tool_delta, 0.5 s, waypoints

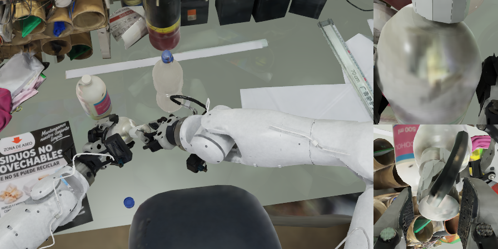R -94 1036 414, -63 72 30, -53 -11 -84, 37. L -169 1107 450, 53 26 81, 50 67 -55, 76. Camera 1230, 0 92 39, 100 0 0

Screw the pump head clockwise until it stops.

R501500502500500582494 L506501501500502500459
